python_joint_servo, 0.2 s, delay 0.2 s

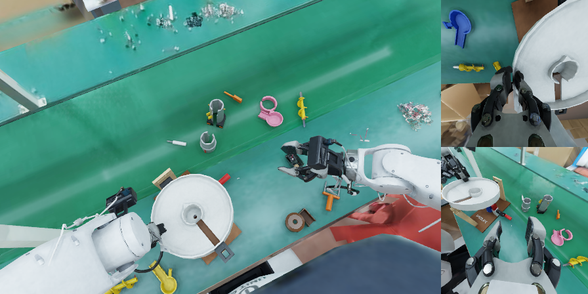R joints -7 18 -19 -131 -32 -21 -8, 322 -229 246, 58 74 -34, 79 -62 0, 51. L joints -52 -65 62 -126 -87 30 -9, 301 156 177, 7 -7 -100, 4 -100 7, 4. Camera 216 4 910, 29 -14 -95, -44 -90 0
right.servo_j([-0.117, 0.311, -0.328, -2.279, -0.563, -0.372, -0.146])
right.gripper.move(0.051)
left.servo_j([-0.899, -1.142, 1.076, -2.204, -1.525, 0.530, -0.160])
left.gripper.move(0.004)

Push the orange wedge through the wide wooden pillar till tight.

right.gripper.move(0.052)
left.servo_j([-0.883, -1.137, 1.079, -2.189, -1.509, 0.519, -0.155])
left.gripper.move(0.000)
